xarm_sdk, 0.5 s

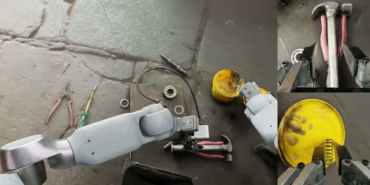R 647 -365 20, 49 -26 -83, 60 -59 54, 14. L 414 -154 83, 15 -56 -82, -97 -24 -1, 39. Camera 109 -4 1187, 36 9 -93, 24 -97 0
right.set_servo_cartesian([647.0, -365.2, 20.4, 147.1, -7.8, 50.2])
right.set_gripper_position(120)
left.set_servo_cartesian([413.5, -154.2, 82.6, -179.4, -35.3, -76.5])
left.set_gripper_position(326)

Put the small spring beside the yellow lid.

right.set_servo_cartesian([648.4, -362.2, 20.8, 147.2, -8.3, 50.4])
right.set_gripper_position(0)
left.set_servo_cartesian([409.1, -158.0, 78.1, -179.5, -34.9, -76.3])
left.set_gripper_position(331)
